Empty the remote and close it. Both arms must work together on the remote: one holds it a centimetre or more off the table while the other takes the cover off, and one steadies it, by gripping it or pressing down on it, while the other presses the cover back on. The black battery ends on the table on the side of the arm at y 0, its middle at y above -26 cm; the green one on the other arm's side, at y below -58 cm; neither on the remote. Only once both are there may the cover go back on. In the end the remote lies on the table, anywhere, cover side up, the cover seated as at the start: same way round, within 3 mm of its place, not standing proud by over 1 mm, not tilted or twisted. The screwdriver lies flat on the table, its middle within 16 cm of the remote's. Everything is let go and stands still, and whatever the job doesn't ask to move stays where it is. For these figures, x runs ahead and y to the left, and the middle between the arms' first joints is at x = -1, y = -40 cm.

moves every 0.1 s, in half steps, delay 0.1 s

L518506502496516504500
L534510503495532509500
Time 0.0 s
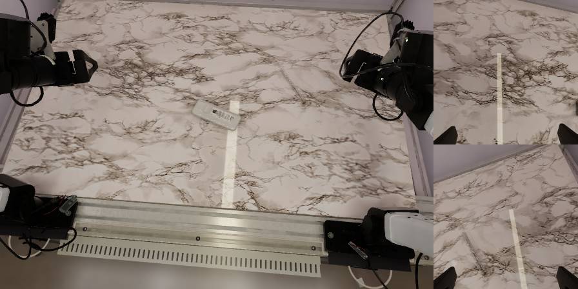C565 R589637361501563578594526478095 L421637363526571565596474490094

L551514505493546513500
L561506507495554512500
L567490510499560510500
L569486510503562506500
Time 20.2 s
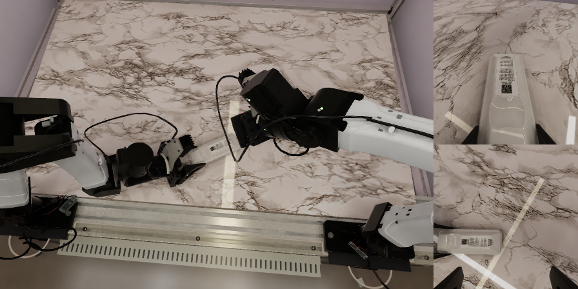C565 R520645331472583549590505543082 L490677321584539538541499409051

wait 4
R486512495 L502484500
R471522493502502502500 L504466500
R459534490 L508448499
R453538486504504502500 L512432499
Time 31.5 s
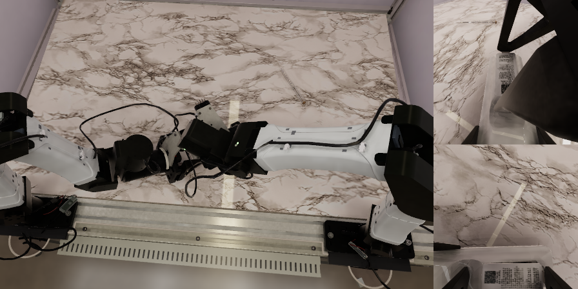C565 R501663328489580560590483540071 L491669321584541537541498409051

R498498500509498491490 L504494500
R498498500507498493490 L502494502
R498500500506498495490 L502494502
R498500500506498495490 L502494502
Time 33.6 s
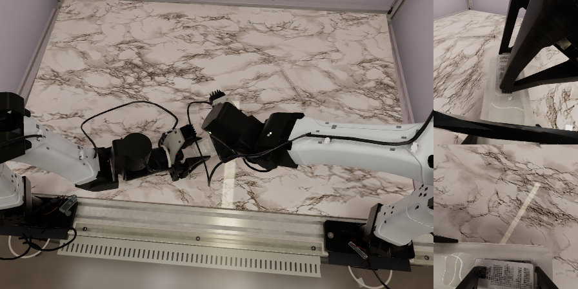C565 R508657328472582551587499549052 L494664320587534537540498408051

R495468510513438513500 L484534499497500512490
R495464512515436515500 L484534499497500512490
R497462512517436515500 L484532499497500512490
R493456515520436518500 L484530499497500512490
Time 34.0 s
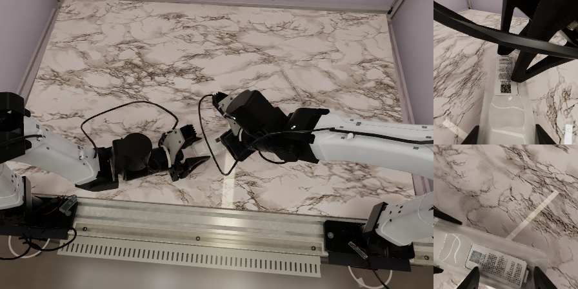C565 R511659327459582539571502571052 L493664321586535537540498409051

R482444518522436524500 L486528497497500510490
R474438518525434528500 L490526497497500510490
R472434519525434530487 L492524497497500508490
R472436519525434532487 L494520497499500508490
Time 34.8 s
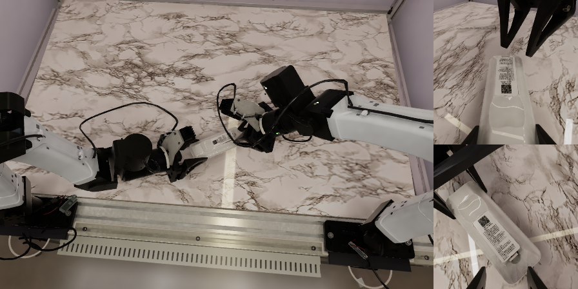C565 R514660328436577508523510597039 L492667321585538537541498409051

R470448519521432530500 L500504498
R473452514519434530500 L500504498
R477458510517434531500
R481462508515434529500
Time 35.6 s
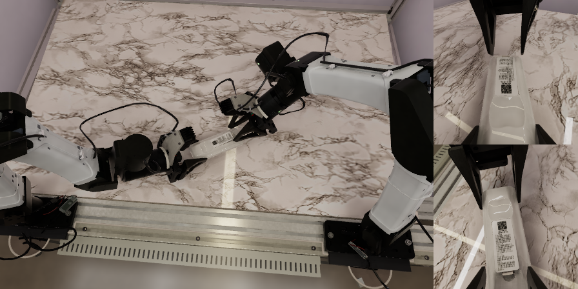C565 R511661330432566468466510594039 L492668321584539537541498409051

R494462501514484519500
R491458511514492517500
R489460517514496517500
R488460519511498515500
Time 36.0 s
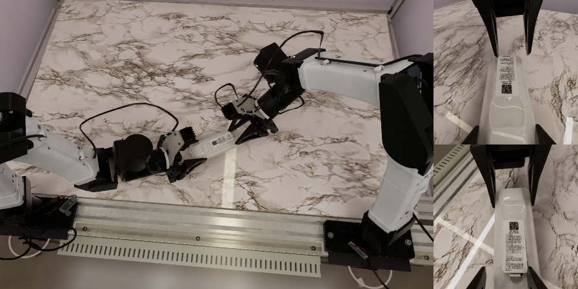C565 R512661328433565464460508591039 L492668321584539537541499409051

R488462519511498513500
R489468515511500511500
R495478509509500507500
R498488502
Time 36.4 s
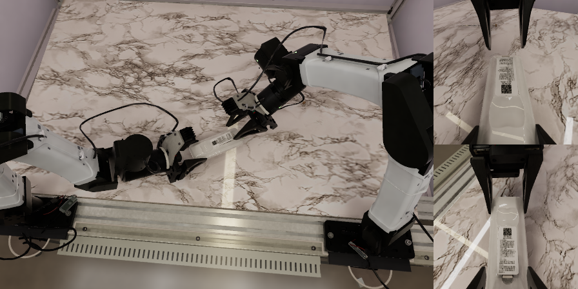C565 R510657330430562466459503591039 L491668321584539537541499409051

R500496502
R502504502
R502508502
R502508500
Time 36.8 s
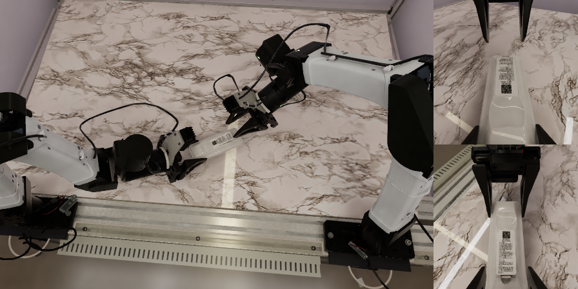C565 R510655330429562467459501591039 L491668321584539537541499409051

R500508498
R502508498
R502508496
R502508496
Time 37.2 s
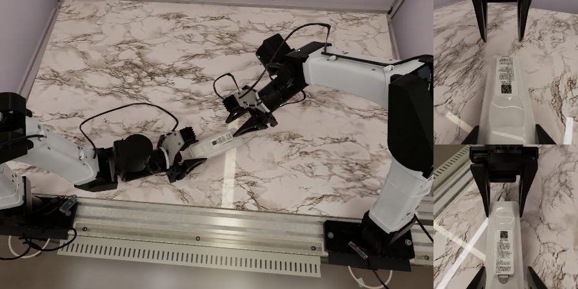C565 R510656331428562468459500591039 L491668321584539537541499409051

R502506496
R502504498
R502504498
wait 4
R496512498
R494518499
R494520499
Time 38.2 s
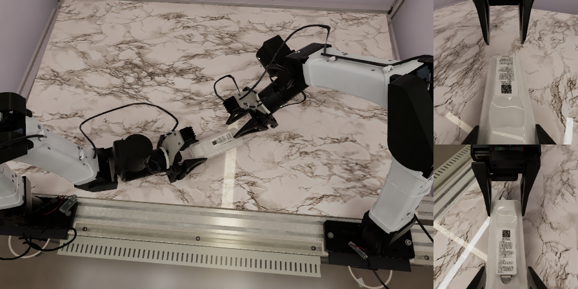C565 R510657330429562467459501591039 L492668321584539537541499409051

R492522499
R492524499
R490528499
R490526497
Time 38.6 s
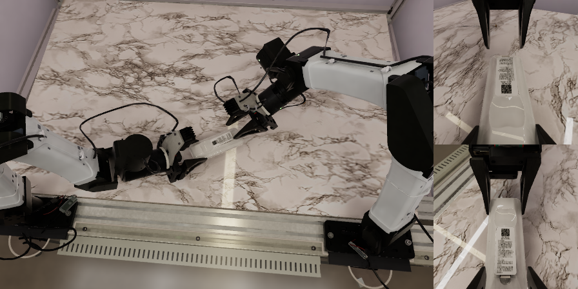C565 R510658330428562468459499591039 L492668321584539537541499409051

R490528497
R492528497496502496500
R492526497
R494522499
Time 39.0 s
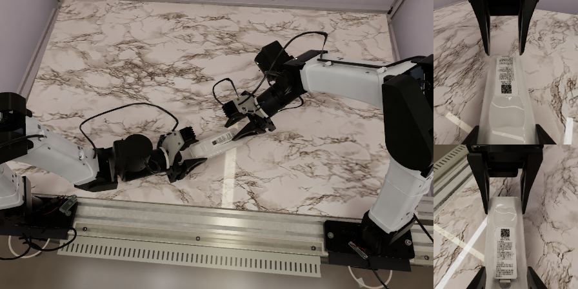C565 R510660330428562468459500591039 L492668321584539537541499409051

R494516499
R496514498
R496514498
R496514498
R496512498
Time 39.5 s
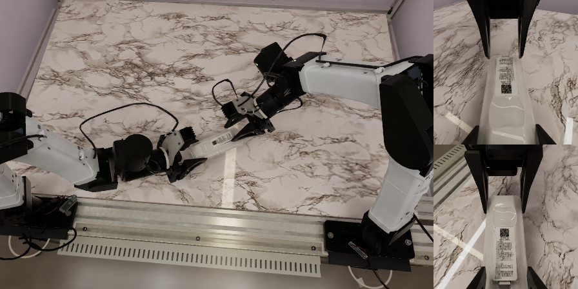C565 R509661330428562468460501592039 L492668321584539537541499409051

R498508498
hold
hold
hold
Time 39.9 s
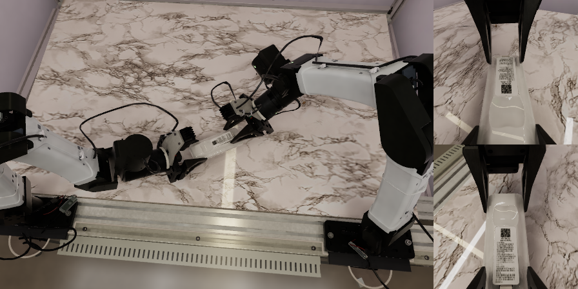C565 R509662330429562467460502592039 L492668321584539537541499409051

R500500502502500500478
R500500500502500500478
R500498500500500500485
R500498500500500500494
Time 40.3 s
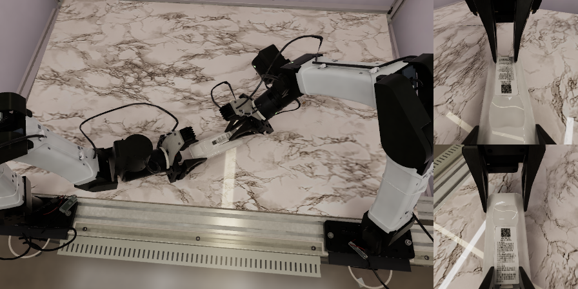C565 R509662330429562468460502592023 L491668321584539538541499409051

R500498500500500500494
R500498500500500500494
R500498500500500500504
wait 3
R500494500507500487500
R498488500512500475500
R498482500517500462500
R500476502522500456500 L502494502
R504472502520500456500 L504490502
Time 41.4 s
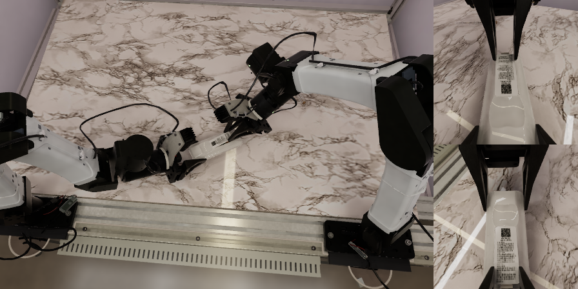C565 R508662330438573471459502591023 L491669321583541537541499409051

R506474501521502460500 L504490502
R508476501514502473500 L504490502
R510478503509502483500 L504492502
R512476503505502491500 L504492502
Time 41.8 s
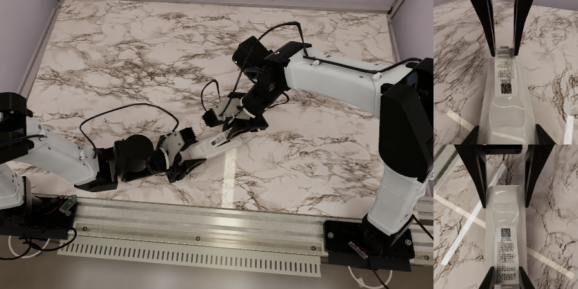C565 R507660329450583476459502591023 L491669321584540537541499409051

R512476505503502494500 L502494500
R512474505502502498500 L502496500
R513472507
R513472507500502504500
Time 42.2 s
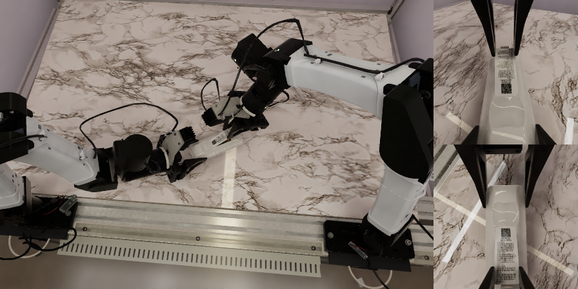C565 R508659329451584476459502591023 L492668321584539538541499409051

R515470507499502508500
R513470509501502508500
R511472507501500508500 L498504500
R510476505 L496508500
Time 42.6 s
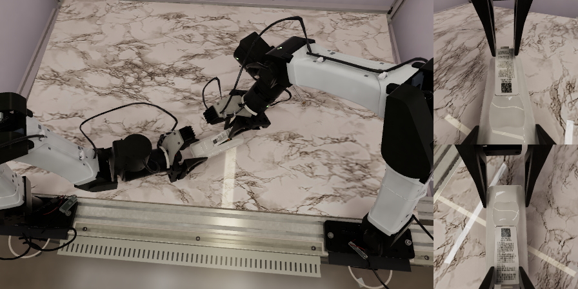C565 R509658329450583475460503592023 L492667321585537537541498409051

R510478505 L496510500
R509478505 L496510498
R509478505 L496510498
R507480505 L498510498
R502484502 L498508500
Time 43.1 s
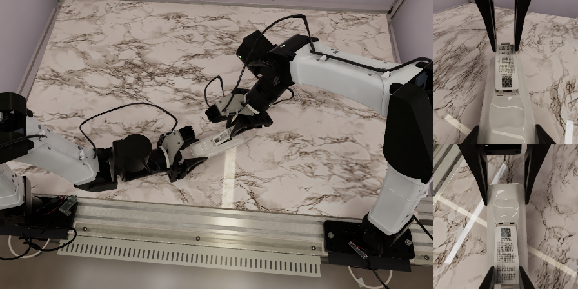C565 R510656330449582475460503592023 L492667321585538537541498409051

R496490500 L498506500
R494496499
R494496499
R494496501
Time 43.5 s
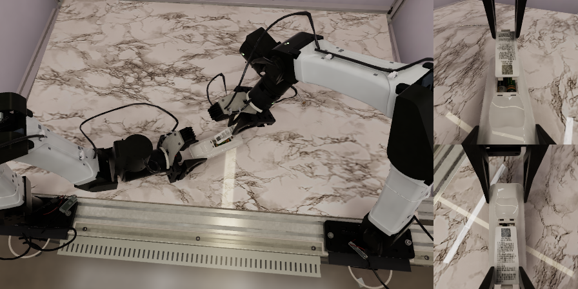C565 R511655330449582476460502591023 L491668321584539537541499409051

R494498501
R496498500
hold
hold
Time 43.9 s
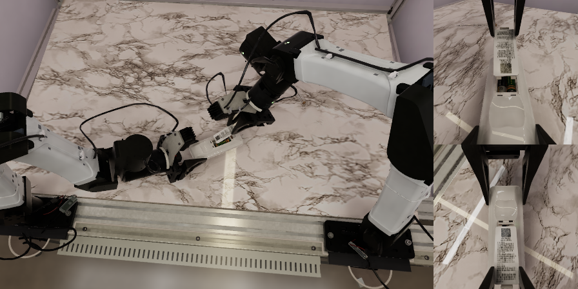C565 R510655330448582476460502591023 L491668321584539537541499409051

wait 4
R491508529495500509500
R485514558490502519500
R484518564490502521500
R490544565484502522500 L502506500
R487556559484500526500 L502516500
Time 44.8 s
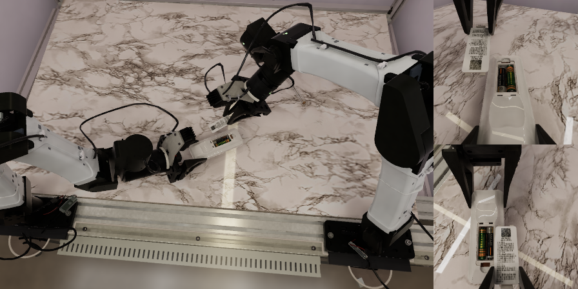C565 R508656338441576474461502592023 L491668321584539537541499409051

R484544548490498523500 L502518500
R488556541492498523500 L500526500
R491556531494498521500 L500526500
R488556527496498518500 L500522500
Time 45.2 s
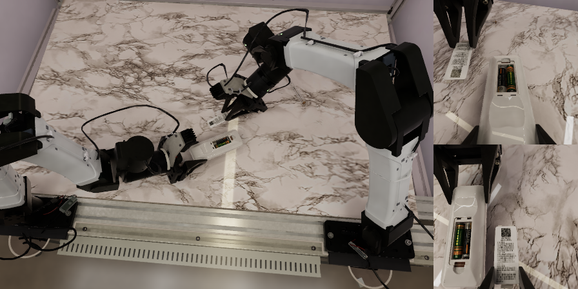C565 R506663344434569469461503592023 L492671321584540537541499409051

R492558525495500516500 L500522500
R494550523497500514500 L498520500
R496542520499502512500 L498518500
R499540516497502510500 L498516500
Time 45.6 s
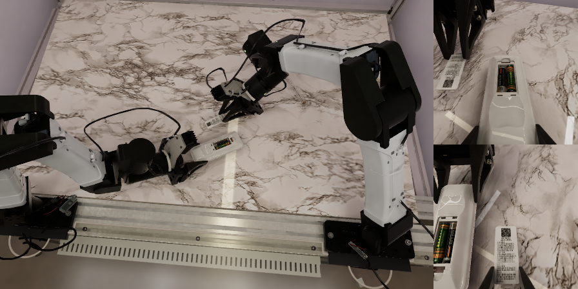C565 R505669346431564468460503592023 L492673321584540537541499409051

R501538514497502508500 L498516500
R503536508497502506500 L498514500
R505534506 L496518498
R506534503 L496520498
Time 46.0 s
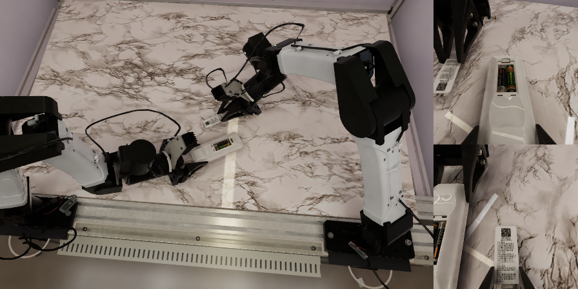C565 R504671349428562469460500592023 L492675321584539537541499409051

R508538499 L496524498
R510540497494500499500 L496524498
R512538495492500499500 L496518498
R512534495492500499500 L496510500
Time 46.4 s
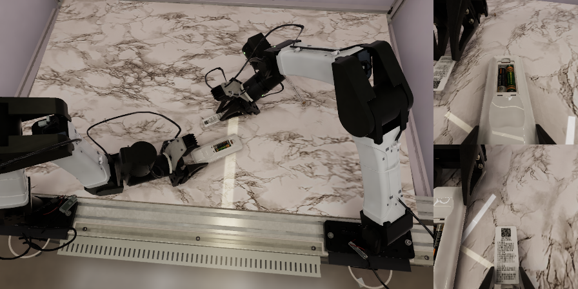C565 R504672349427561469460499592023 L492677321584539537541499409051

R512528495494502499500 L496510500
R512524497494502499500 L496510498
R512524497494502499500 L496510498
R512522495494502499500 L496510498
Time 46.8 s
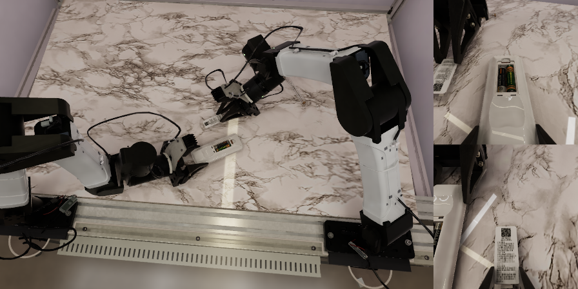C565 R504673349427561468460500592023 L492677321585538537541498409051

R509520493 L496508500
R505514493 L496508498
R500504496 L496508498
L494508499
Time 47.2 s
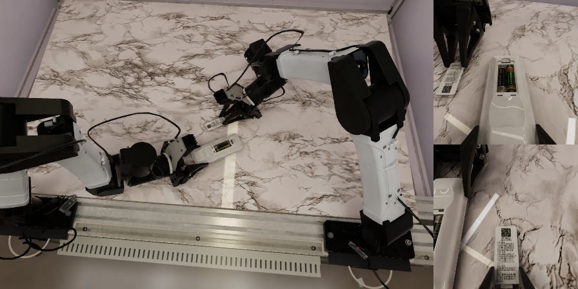C565 R505676348428561467461503592023 L492677321585538537541498409051

L494508499
L496508498
L496508498
L494508499
L494508499
L494506499
L496506498
L496506498
L496506498
L494506501
L496506500
L496506500
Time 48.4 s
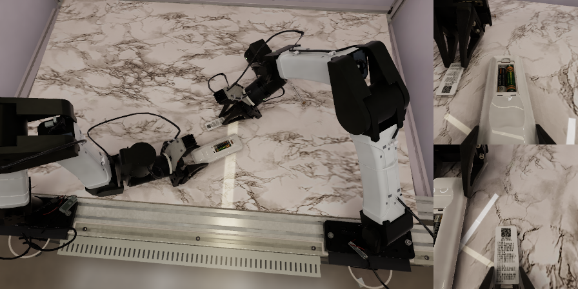C565 R505676348427561468461502592023 L492677321585537537541498409051

L498506498
L498506498
L498506498
L498506500
L496506500
R500498500500500500524 L498506500
R500496502500500500524 L498506498
R500486500500500500519 L498506500
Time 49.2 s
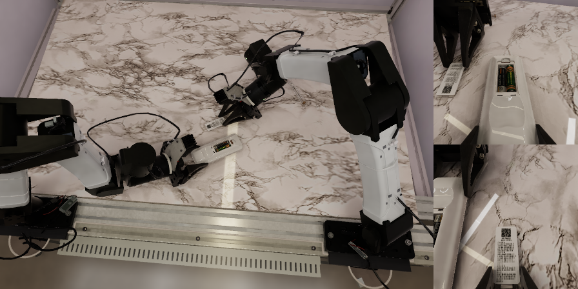C565 R505676348427561468461502592044 L492677321585538537541498409051

R500474500 L498506500
R500452500 L498506500
R498426502 L498506498
R496424498503514494540 L498506500
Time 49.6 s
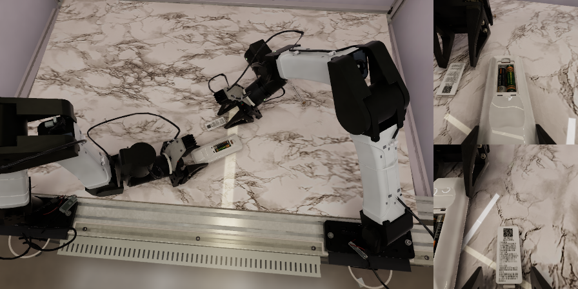C565 R506676347428561466461505592045 L492677321585538537541498409051

R492430497507528487540 L498506500
R493448491506542479533 L498504500
R493472489505548471508 L498506498
R490486501505554469505 L498506498
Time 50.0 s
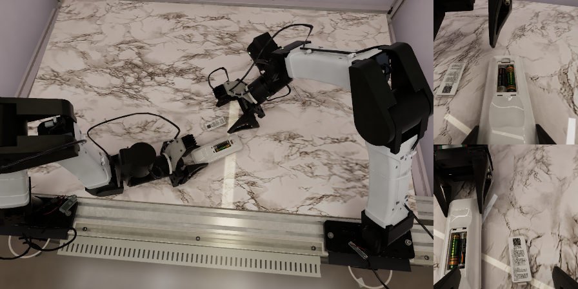C565 R505666342429565474472507596091 L492677321585538537541498409051

R493490511507558469500 L498506500
R495488514509562469500 L498506500
R495484514511562469500 L498504500
R495482514511564471500 L498504500
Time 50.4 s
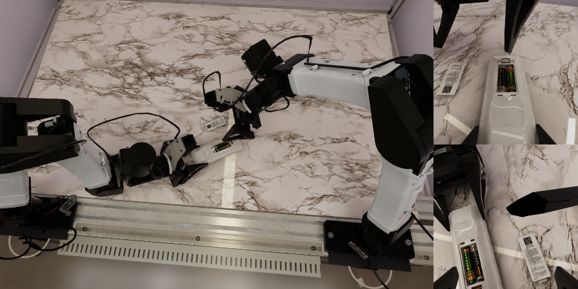C565 R504665338436576489494510599091 L492677321585538537541498409051

R499482516511564471500 L498504500
R505486516509566471500 L498504500
R510488517511566469500 L498504498
R516492517504566474500
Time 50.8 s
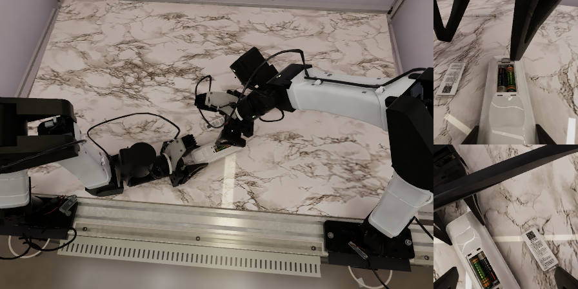C565 R502664335446584504519507598091 L492677321585538537541498409051

R521496512498566476500
R527498512490566483500 L486528495497500512490
R529496511487566485500 L473556490494502523490
R527494512487564489500 L459580486491502533490
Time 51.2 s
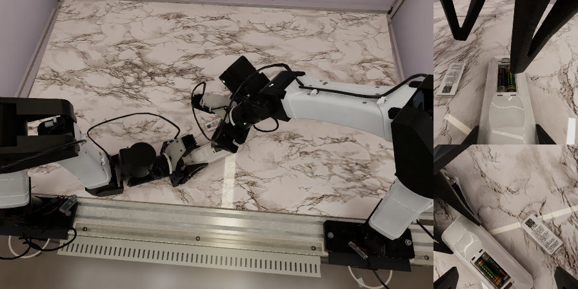C565 R504665334457590511543510590091 L492677321585538537541498409051

R525492508487558491500 L444602483488502541490
R517490509491550493500 L436614480486502547490
R517488509491550493500 L436614482486500547490
R519488508491554493500 L438612481486500545490
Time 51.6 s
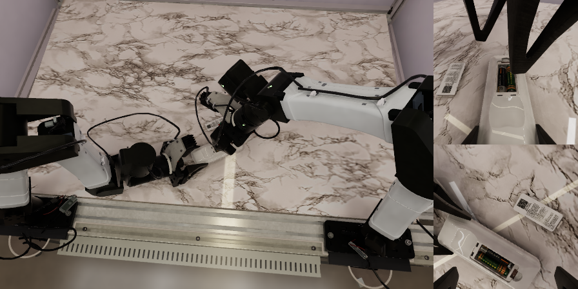C565 R507667332463592510560516578091 L492677321585538537541499409051

R519490506489558493500 L440612481486500545490
R519490508487560493500 L438612481486500545490
R517490509487560491500 L438612481486500545490
R517492511487560491500 L438612483486500545490
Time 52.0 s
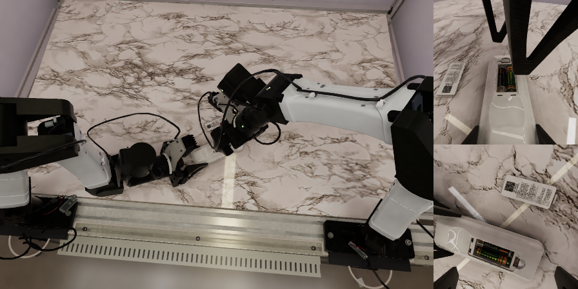C565 R509668329468595508577521560091 L492677321585538537541499409051

R509496515493546493500 L438610483486500545490
R506504518499534494500 L438610483486500545490
R504510520504522496500 L438612481486500545490
R504516520508514495500 L440610481486500545490
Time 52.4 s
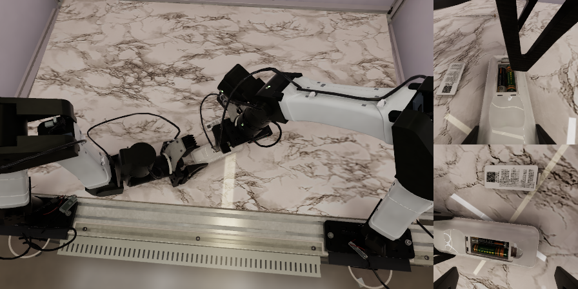C565 R511668328471596506587524543091 L492677321585538537541499409051

R504522520507510493500 L440610481486500545490
R506528518507510493500 L440610481486500545490
R504524520507508493500 L438612483486500545490
R504520520510508495500 L438612483486500545490
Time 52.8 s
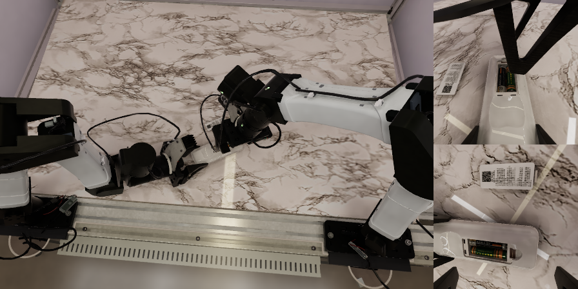C565 R511670328472596505588524540091 L492677321585538537541499409051

R502514522510506495500 L438612483486500545490
R502512520510506495500 L438612481486500545490
R502510520510506495500 L438612481486500545490
R502508520510506495500 L438610481486500545490
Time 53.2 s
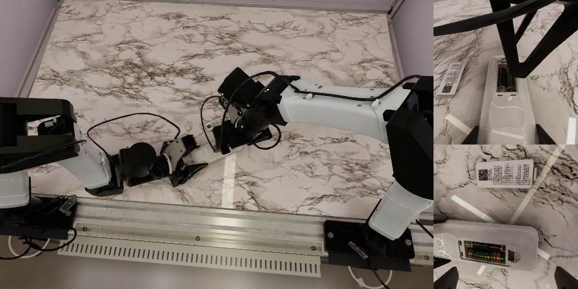C565 R511670328472596506589523540091 L492677321585538537541499409051

R502508518510506495500 L438610481486500545490
R503506514508504495500 L440610481486500545490
R503502508 L440610483486500545490
L440610483486500545490
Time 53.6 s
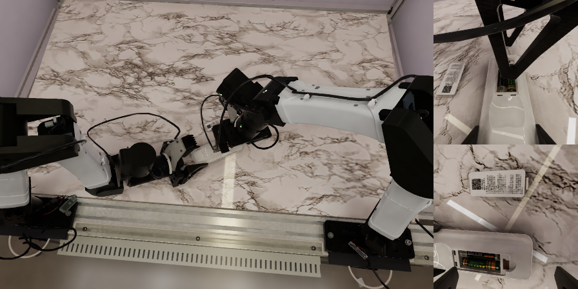C565 R511671330474596511590520539091 L492677321585538537541499409051

L438612483486500545490
L438612481486500545490
L438612481486500545490
L438610481486500545490
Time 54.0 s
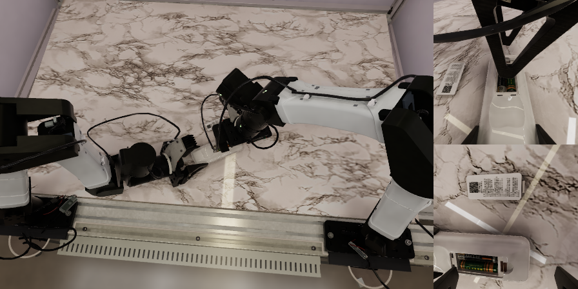C565 R512671331475596511590519539091 L492677321585538537541499409051

R496506496498498500494 L438610483486500545490
R493510495496498498494 L438610483486500545490
R491514495496498498495 L440610483486500545490
R492516497 L440610481486500545490
R492512501496498498500 L438610481486500545490
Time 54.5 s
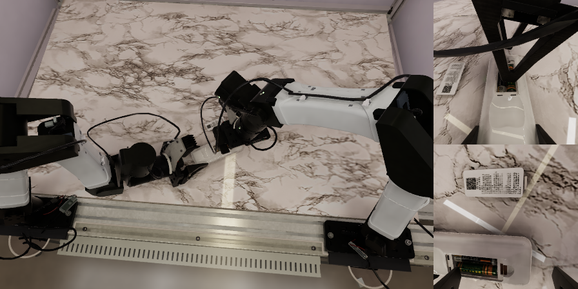C565 R512674330477597509590518539086 L492677321585538537541499409051

R492508503 L438612481486500545490
R492508503 L438612483486500545490
R492508503 L440610483486500545490
R492508503 L438610481486500545490
R492508503 L438610481486500545490
R492508503 L438610481486500545490
R492508503 L440608483486500545490
R492508503 L440610483486500545490
R494508503 L438610483486500545490
R494508503 L438610481486500545490
R490508499 L438610481486500545490
R488508497 L438610481486500545490
R482508496498496500500 L438610481486500545490
R477508494498494500500 L438610481486500545490
R477508494498494500500 L440608483486500543490
R479508494 L440608483486500543490
